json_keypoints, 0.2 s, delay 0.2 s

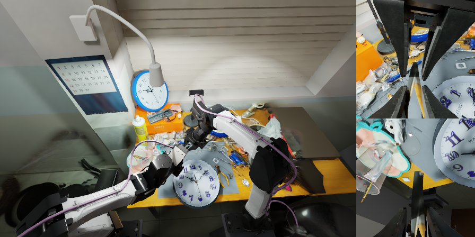R 285 -33 190, -17 53 -83, -71 -65 -28, 19. L 256 -7 195, 72 -58 -37, -67 -73 -16, 14. Camera -66 27 822, 65 -4 -76, -6 -100 0
{"right": {"points": [305.2, -97.5, 289.3, 299.0, -20.8, 195.2, 271.7, -45.8, 184.5]}, "left": {"points": [168.8, 62.9, 239.8, 244.3, -19.1, 192.4, 267.0, 5.7, 197.7]}}

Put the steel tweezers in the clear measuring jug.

{"right": {"points": [316.7, -136.0, 314.7, 306.6, -65.4, 216.3, 284.1, -94.3, 205.3]}, "left": {"points": [177.3, 81.0, 256.5, 252.1, 6.5, 197.6, 271.5, 28.9, 201.5]}}
